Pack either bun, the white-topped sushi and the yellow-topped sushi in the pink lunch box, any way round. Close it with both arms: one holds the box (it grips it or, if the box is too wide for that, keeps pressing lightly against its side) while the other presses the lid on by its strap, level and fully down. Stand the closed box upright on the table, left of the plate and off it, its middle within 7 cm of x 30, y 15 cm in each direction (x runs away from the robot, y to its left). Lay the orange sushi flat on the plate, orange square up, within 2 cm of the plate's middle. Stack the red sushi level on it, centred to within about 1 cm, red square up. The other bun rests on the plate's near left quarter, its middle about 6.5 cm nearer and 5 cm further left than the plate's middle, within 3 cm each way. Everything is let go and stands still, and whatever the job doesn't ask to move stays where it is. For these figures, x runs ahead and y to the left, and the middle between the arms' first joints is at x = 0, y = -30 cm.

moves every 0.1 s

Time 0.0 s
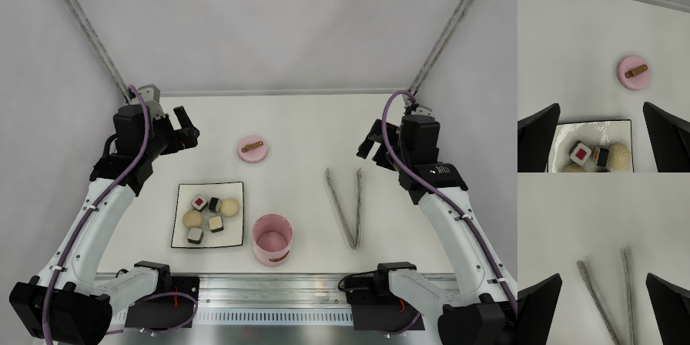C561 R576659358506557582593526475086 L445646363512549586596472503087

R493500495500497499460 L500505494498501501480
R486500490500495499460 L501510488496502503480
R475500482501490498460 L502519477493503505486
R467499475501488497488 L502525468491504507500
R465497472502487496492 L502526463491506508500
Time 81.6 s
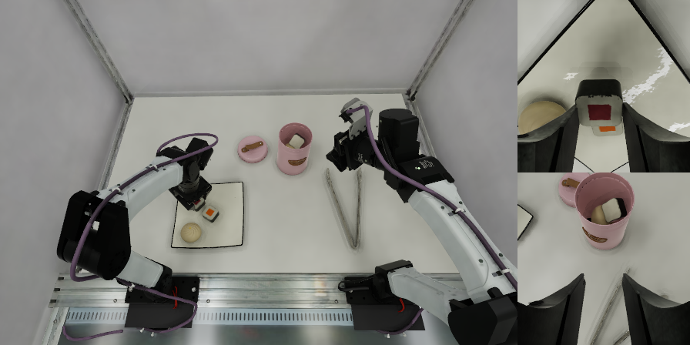C561 R543652356445549567578504562036 L447696339475596513562506578042

L503485508505500498490
L502489505503500499490
L501495502
hold
L500502500
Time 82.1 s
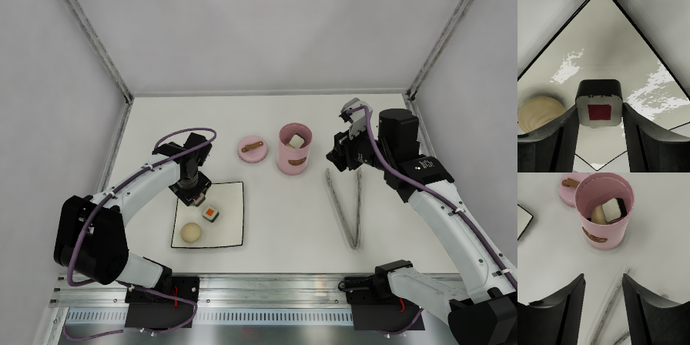C561 R543652356445549567578504562036 L447692340476596516562502578042

L500503500
L500503500
L500503500
L500503500
L500503500
L500502500
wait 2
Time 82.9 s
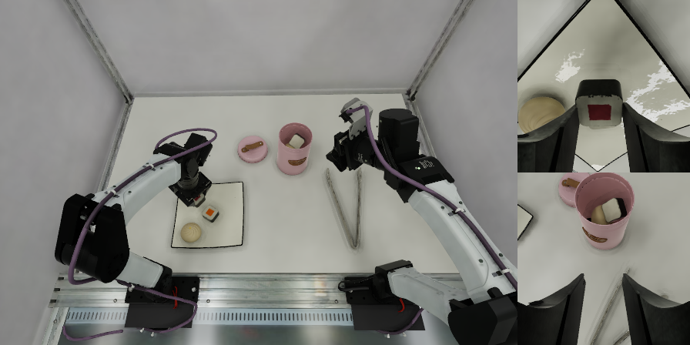C561 R543652356445549567578504562036 L447693340475596515562503578042

hold
L506501495500498499490
L513502489498497497490
L518503483497496496490
L521505479496496495490
L520505478495495495490
L516506478495495496490
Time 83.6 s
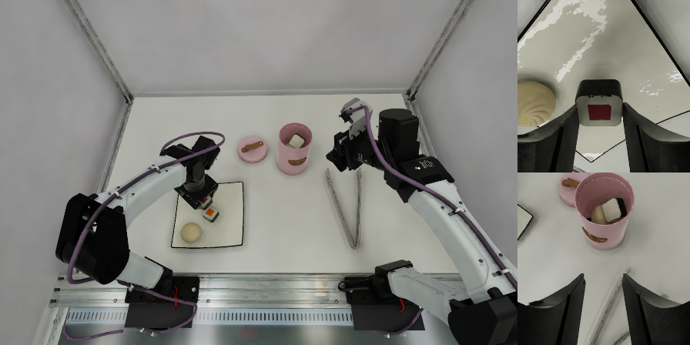C561 R543652356445549567578504562036 L454693338479597515561501579042

L512506479495495497490
L509507480495495498490
L505507483495496498490
L502509484496497499490
L500512485496498500490
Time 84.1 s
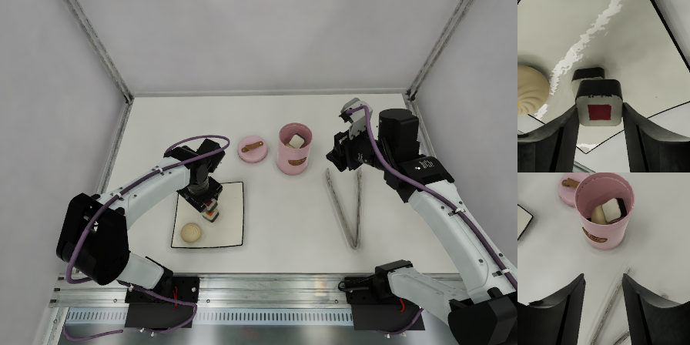C561 R543652356445549567578504562036 L457694335482598512558501581042

L500515485496498500490
L501514487497498500490
L501512489497499499490
L502509491
L501508492
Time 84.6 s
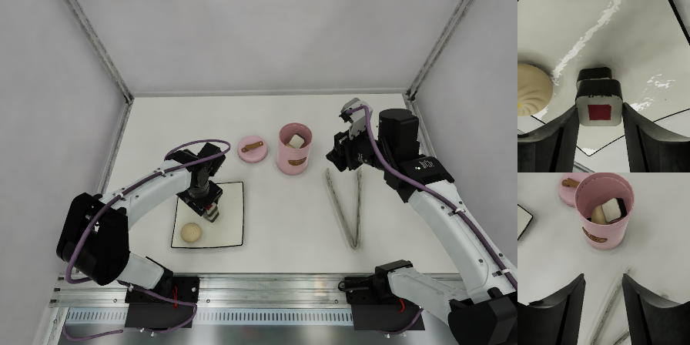C561 R543652356445549567578504562036 L457696333481598510558502582042

L501507492
L500507492
L500507491
L500506492498499500525
L501504495499499500525
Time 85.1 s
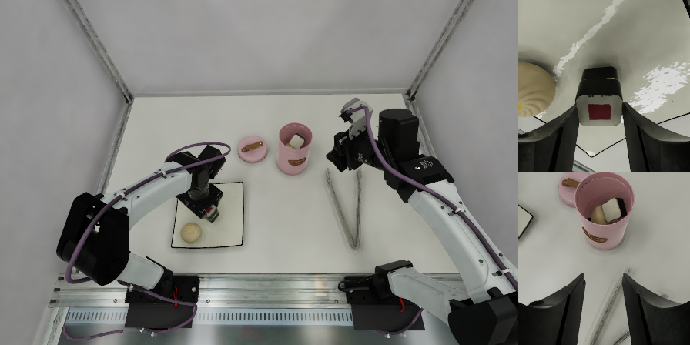C561 R543652356445549567578504562036 L457697332481598508558504582053

L501501498500499500522
hold
hold
hold
hold
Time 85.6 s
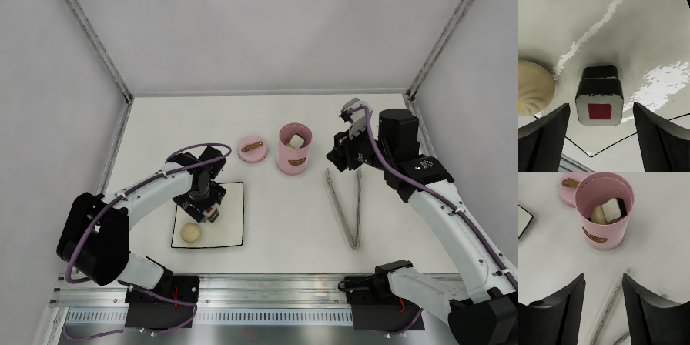C561 R543652356445549567578504562036 L457697332482598508557504582065

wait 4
L499492500
L499484500
L500471501
L502459503
L515450518507506501500
L525449527510511504500
